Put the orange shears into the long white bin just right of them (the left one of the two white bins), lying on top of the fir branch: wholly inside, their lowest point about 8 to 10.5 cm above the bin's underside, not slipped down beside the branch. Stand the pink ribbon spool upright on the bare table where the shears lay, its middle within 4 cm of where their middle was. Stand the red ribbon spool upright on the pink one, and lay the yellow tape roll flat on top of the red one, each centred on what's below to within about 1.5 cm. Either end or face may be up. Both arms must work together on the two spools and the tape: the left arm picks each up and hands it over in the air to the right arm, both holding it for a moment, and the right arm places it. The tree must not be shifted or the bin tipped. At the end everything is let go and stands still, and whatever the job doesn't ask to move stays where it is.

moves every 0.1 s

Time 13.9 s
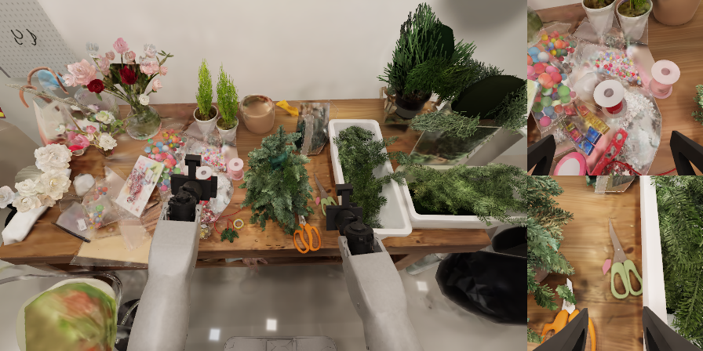C557 R553690345500567575600494505043e561651196 L442679366493559581599513499089e449652214 E500557

R459534470495499505500e491494480
R465540474494499506500
R476544483494499506500
R477545489493499507500
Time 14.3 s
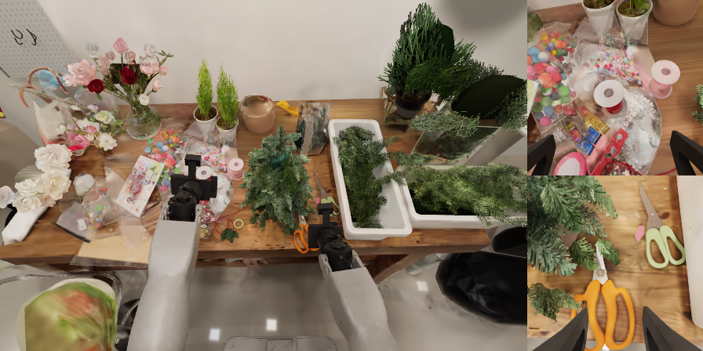C557 R540705335495571570600500506043e557650191 L442679366493559581599513499089e449652214 E500557

R480543497493498507500e505502515
R485538505494499506500e510503522
R493528511497499504500
R502523512498500502500
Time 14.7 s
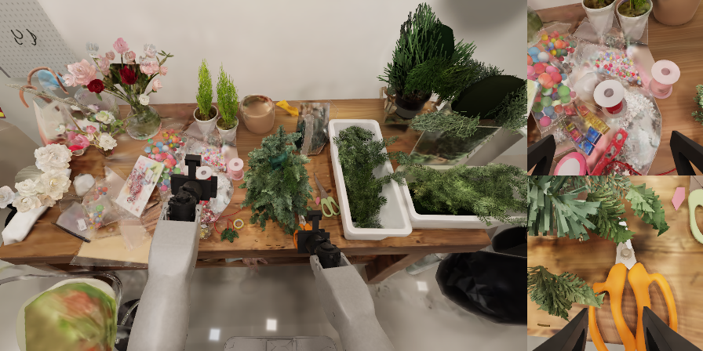C557 R532722335487576563599511508043e557651197 L442679366493559581599513499089e449652214 E500557

R499514508
R495508505e508500511
R496502503e508500506
R500499503
